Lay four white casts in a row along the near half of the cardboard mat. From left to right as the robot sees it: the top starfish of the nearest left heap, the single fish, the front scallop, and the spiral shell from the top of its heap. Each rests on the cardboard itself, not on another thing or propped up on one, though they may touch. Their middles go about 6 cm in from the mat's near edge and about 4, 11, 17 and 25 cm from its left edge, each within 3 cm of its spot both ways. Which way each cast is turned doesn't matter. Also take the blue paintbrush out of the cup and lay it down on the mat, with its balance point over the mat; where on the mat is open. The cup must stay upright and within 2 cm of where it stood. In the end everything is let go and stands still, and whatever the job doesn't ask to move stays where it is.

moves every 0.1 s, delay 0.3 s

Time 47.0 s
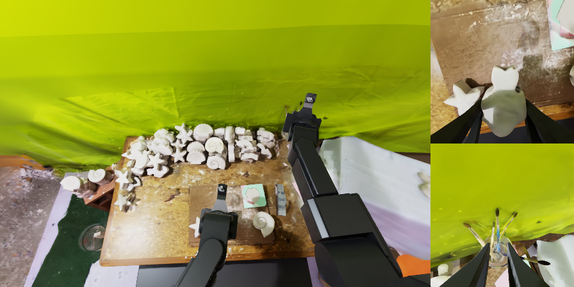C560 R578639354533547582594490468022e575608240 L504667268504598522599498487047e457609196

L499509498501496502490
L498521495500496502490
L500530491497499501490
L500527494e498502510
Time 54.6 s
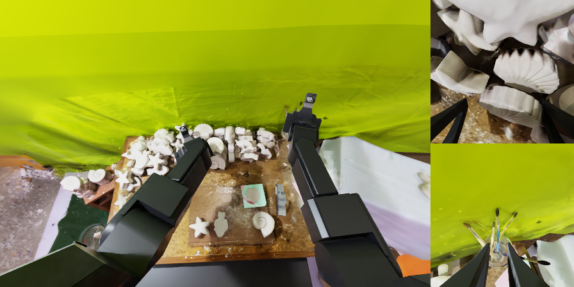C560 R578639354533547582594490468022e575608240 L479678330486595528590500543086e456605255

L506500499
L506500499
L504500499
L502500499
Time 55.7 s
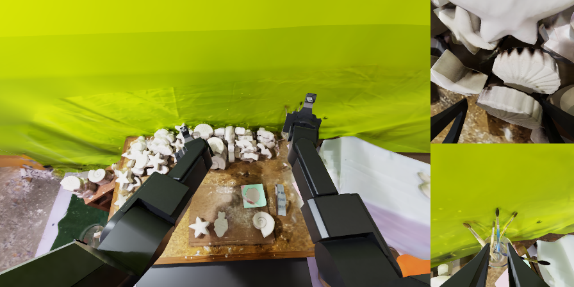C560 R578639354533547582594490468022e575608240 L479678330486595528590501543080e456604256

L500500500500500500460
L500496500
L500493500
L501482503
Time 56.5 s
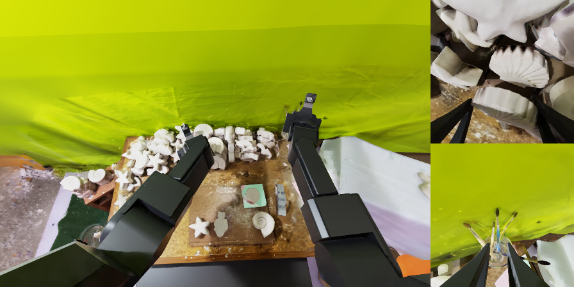C560 R578639354533547582594490468022e575608240 L481674330487596526590500544073e455604255

L512471484503514501490e475501491
L523481468502523501490
L529488457502529500490
L533494447501534499490
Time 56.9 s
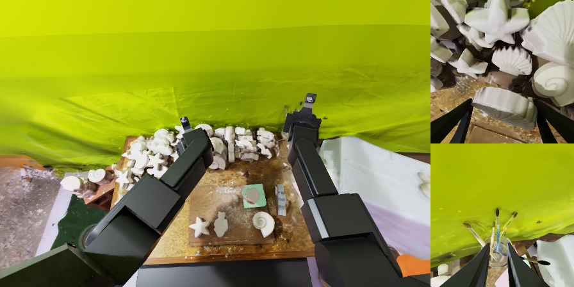C560 R578639354533547582594490468022e575608240 L482661327489595528593500538073e449605253

L533495445501537499490
L534495446502537500490
L535494446502537500490
L536495444501537500490
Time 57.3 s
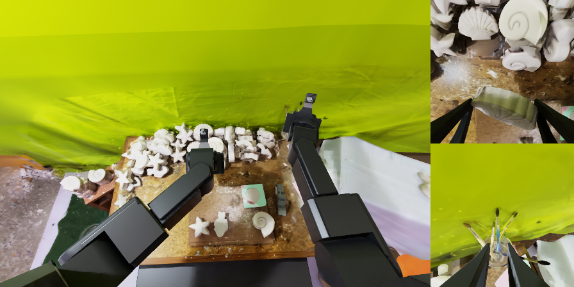C560 R578639354533547582594490468022e575608240 L495658310502595530600499495073e439606246

L534496444501537500490
L531499447500534500490e495499496
L527501453500530500490e500501497
L521508464500521499490
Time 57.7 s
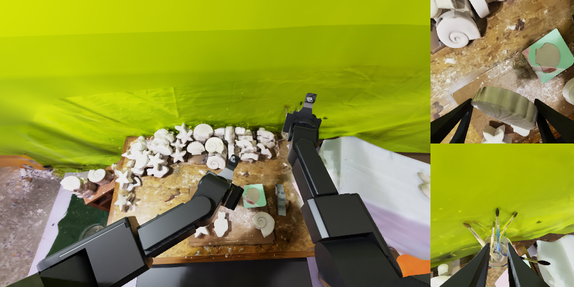C560 R578639354533547582594490468022e575608240 L510657288517595526583500445073e433605242

L515513473501515500490
L506522486500508501490
L501529493499503502490
L497532498
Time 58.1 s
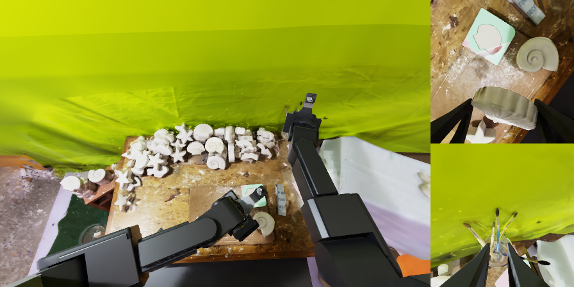C560 R578639354533547582594490468022e575608240 L521658271527595518556500417073e432605242

L501530496
L502526495
L501524494
L501517495
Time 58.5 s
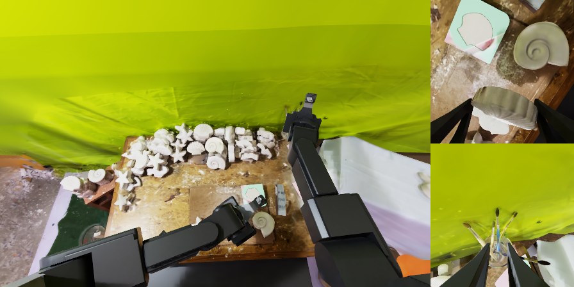C560 R578639354533547582594490468022e575608240 L520668270527595518552501415073e434606242

L502512495
L504506495
L504503495
L504501495
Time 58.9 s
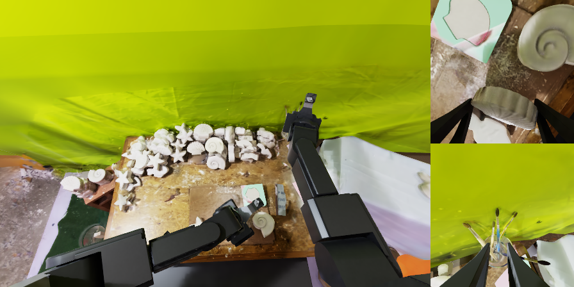C560 R578639354533547582594490468022e575608240 L520675270526595518552502415073e436606242

L504501495
L503501496
L502500498
hold
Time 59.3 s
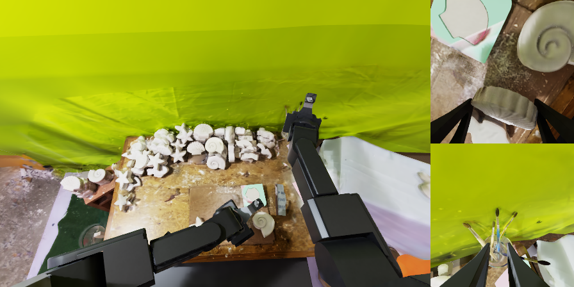C560 R578639354533547582594490468022e575608240 L520676269526595517552501415073e436606242

hold
hold
L500500500500500500516
L500500500500500500516
L500500500500500500515
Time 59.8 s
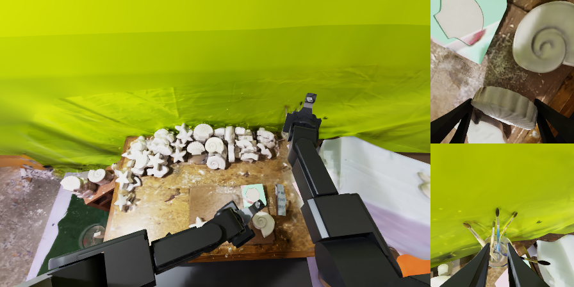C560 R578639354533547582594490468022e575608240 L521676268526595517552501415073e437607242

hold
hold
hold
hold
